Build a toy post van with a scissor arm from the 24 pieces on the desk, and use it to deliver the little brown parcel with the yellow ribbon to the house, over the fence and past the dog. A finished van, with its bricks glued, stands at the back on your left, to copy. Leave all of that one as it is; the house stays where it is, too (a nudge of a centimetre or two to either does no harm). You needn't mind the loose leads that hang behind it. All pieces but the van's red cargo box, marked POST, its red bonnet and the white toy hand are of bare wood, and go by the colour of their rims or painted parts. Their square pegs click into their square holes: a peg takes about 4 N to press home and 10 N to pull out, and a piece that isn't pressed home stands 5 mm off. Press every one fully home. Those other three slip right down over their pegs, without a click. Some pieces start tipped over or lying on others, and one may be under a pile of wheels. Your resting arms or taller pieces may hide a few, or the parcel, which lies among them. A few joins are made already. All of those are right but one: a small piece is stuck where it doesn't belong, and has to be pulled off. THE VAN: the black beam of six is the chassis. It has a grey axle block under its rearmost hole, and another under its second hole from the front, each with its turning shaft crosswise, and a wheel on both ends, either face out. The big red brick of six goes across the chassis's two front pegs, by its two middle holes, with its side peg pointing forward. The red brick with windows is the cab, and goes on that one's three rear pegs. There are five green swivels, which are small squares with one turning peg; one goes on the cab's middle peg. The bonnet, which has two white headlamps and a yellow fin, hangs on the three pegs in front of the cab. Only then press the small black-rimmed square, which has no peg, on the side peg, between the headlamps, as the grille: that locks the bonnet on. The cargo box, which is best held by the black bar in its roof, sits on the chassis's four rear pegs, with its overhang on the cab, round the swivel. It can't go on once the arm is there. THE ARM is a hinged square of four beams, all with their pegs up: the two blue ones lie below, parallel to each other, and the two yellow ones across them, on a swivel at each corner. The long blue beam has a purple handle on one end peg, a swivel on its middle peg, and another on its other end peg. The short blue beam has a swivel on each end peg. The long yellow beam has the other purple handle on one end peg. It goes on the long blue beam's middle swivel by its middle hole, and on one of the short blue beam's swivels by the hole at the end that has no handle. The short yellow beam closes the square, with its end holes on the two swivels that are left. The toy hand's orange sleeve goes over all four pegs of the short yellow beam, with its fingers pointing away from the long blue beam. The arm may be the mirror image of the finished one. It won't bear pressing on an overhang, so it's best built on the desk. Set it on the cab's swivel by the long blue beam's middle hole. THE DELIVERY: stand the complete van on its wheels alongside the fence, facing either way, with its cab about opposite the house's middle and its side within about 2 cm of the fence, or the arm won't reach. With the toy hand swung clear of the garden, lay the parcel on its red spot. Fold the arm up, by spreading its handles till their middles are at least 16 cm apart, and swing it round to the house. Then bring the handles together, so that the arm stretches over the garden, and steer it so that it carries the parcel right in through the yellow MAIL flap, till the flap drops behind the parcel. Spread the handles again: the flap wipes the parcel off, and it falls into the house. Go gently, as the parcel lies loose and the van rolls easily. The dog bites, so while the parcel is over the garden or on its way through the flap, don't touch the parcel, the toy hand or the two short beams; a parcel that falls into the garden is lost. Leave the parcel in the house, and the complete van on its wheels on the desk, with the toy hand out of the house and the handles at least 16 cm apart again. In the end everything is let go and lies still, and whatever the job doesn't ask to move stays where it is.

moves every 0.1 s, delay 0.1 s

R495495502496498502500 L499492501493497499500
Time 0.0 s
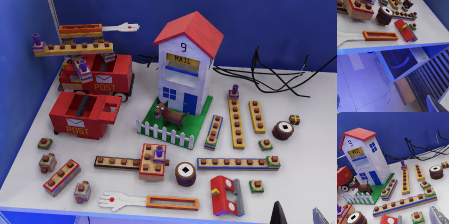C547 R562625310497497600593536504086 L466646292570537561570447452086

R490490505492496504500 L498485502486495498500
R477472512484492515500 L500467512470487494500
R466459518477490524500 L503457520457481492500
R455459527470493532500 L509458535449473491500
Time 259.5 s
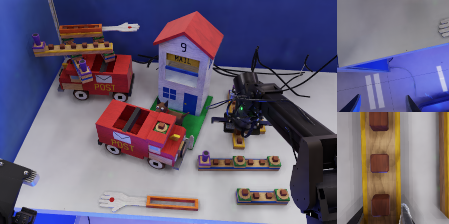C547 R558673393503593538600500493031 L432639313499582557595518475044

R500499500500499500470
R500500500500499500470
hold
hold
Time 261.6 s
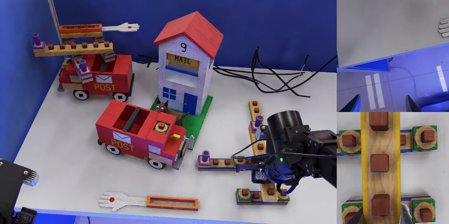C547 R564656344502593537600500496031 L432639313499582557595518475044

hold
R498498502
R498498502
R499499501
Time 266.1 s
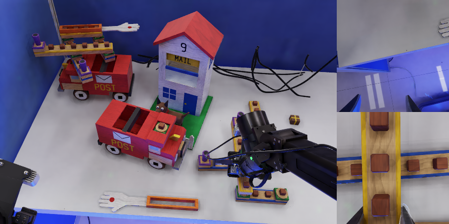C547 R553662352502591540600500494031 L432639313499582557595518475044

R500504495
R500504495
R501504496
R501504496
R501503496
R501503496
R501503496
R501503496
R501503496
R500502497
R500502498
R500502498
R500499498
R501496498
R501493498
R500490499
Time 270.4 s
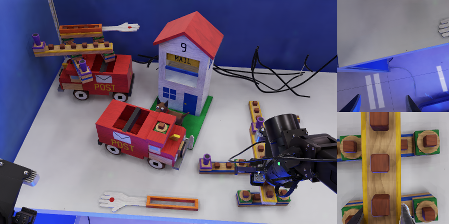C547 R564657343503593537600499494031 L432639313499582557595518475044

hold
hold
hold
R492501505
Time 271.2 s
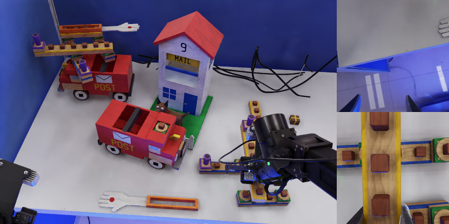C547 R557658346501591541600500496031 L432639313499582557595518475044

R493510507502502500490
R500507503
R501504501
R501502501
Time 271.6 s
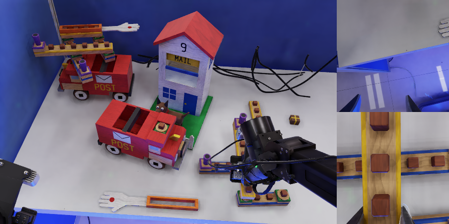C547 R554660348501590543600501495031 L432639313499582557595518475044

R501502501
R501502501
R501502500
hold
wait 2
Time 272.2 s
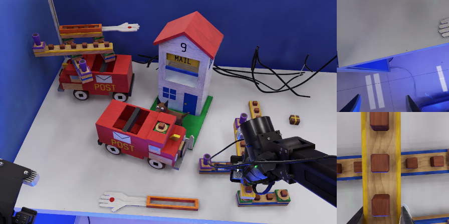C547 R554661349502590543600500494031 L432639313499582557595518475044

hold
R500502500
R500504500500501499490
R500505501
R500505501
R500504501
R500502500
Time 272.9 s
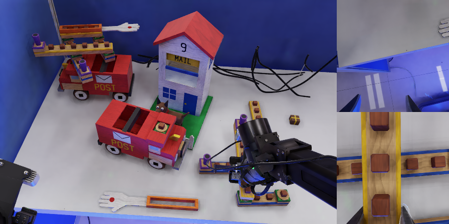C547 R554662349503590544600499493031 L432639313499582557595518475044

R500500498
R500500496
R500500496
R500500497
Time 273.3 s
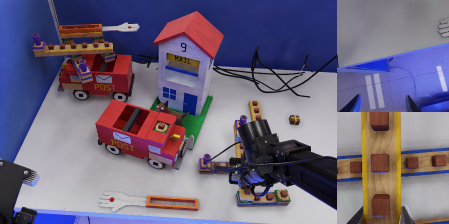C547 R554663349504590544600499493031 L432639313499582557595518475044

R500500498
R500500498
R500500498
R500500498
R500500498
R500500498
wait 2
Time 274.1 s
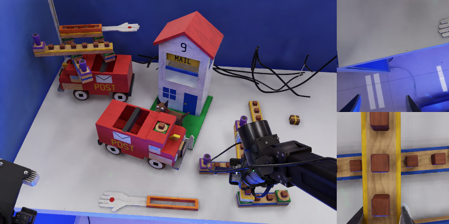C547 R554663348504590544600499493031 L432639313499582557595518475044

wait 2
R500501500
R499502500498500501490
R499502500497500501490
R500503501495500501490
R500503502496500501490
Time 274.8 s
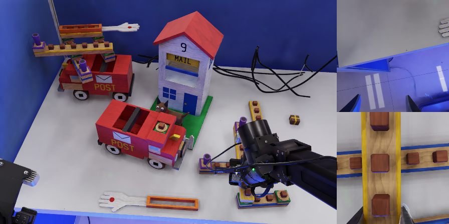C547 R554663348503591541600500493031 L432639313499582557595518475044

R500504502495500501490
R500503500496500500490
hold
hold
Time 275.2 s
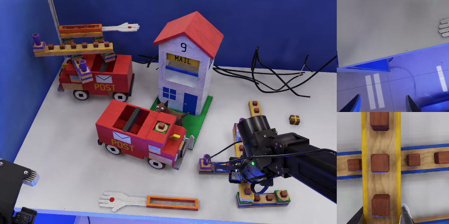C547 R554664348503593537600500493031 L432639313499582557595518475044

hold
hold
R501504498498499500490
R501507494497499500490
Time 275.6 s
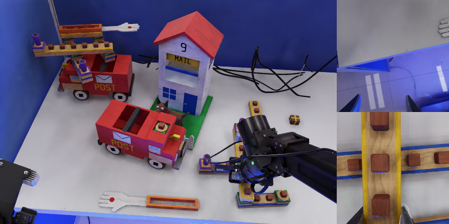C547 R554664348503593537600500493031 L432639313499582557595518475044

R502510490495499499490
R502514486493499499490
R503517482491499499490
R503520478490499499490
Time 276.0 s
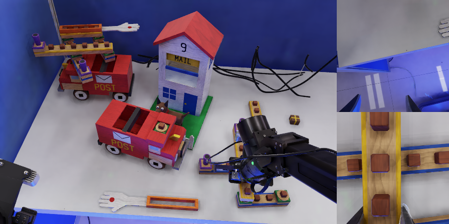C547 R554664348503593537600500493031 L432639313499582557595518475044

R503523475488499499490
R504525472486499498490
R505526469485499498490
R505527467484499498490
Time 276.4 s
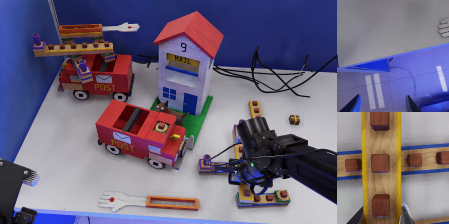C547 R554665348502593537600500494031 L432639313499582557595518475044

R505526468484499498490
R505526468484499498490
R505526468485499498490
R505526468485499499490
R505526468485499498490
R504526468484499498490
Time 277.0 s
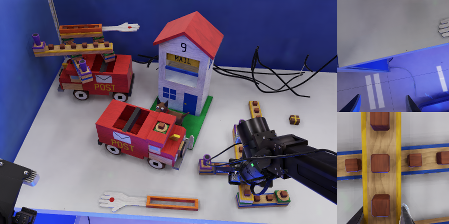C547 R554665348502593537600500494031 L432639313499582557595518475044

R504525468484499498490
R505526468484499499490
R505526468485499499490
R504526468485499499490
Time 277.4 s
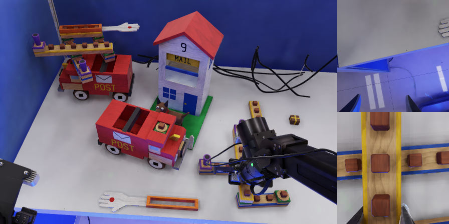C547 R554665348503593537600500494031 L432639313499582557595518475044

R503521473487499499490
R502517479489499499490
R502510488494500499490
R501503497498500500490
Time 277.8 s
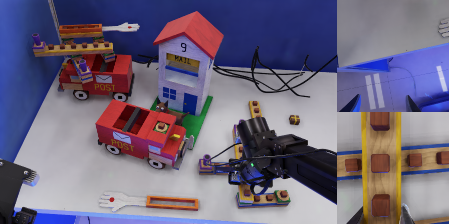C547 R554665348502593537600500494031 L432639313499582557595518475044

R500501500500500500490
R500499502501500500490
R500500502501500500515
R500500502501500500515
R500500502501500500513
hold
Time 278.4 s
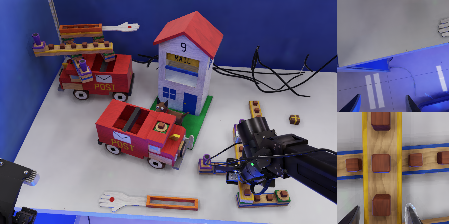C547 R554665348502593537600500494044 L432639313499582557595518475044

hold
hold
hold
R501493496
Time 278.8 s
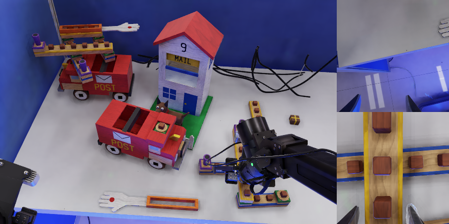C547 R554665348502593537600500494045 L432639313499582557595518475044

R501484493
R500470489
R499460488
R501461504
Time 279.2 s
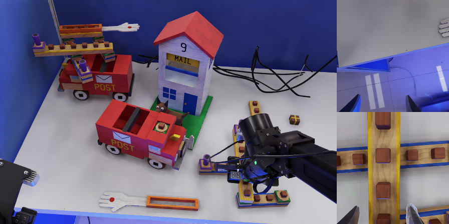C547 R553658346502593537600500494045 L432639313499582557595518475044

R504467519501501500500
R509476542502500500500
R513482558502499500500
R519488567503498500500
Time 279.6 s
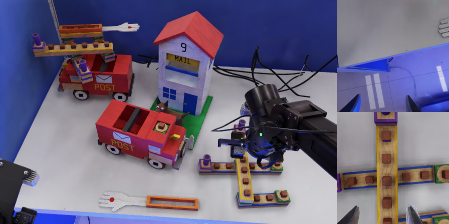C547 R555646358502591540600501493045 L432639313499582557595518475044

R523493566503498500500
R529500564504498499500
R533505562504498499500
R535513553504497499500
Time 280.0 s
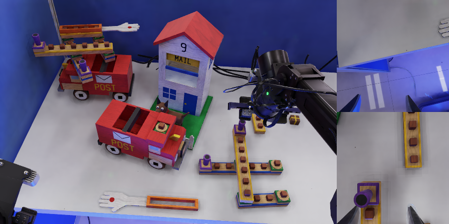C547 R565645385502589546600501493045 L432639313499582557595518475044

R535519545504497499500
R522529528503498499500
R510535516
R500528511
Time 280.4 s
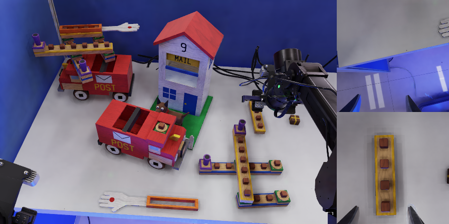C547 R577655399503588548600500494045 L432639313499582557595518475044

R498519511
R499507507
R498500504
R498497503
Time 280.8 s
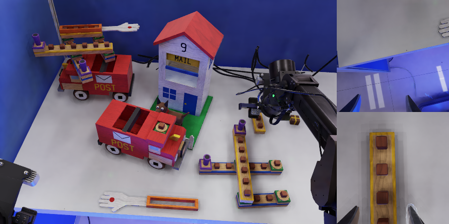C547 R577663401503587549600500495045 L432639313499582557595518475044

R498497502
R498497502
R499497501
R499497501
R499497501
R500498501
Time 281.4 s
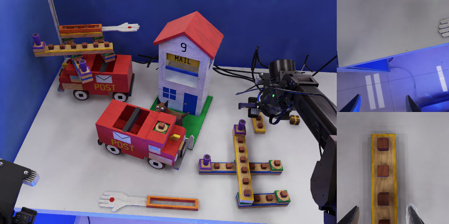C547 R577663402502587549600500495045 L432639313499582557595518475044

R500498501
hold
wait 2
R500506504
R499513510500499500500
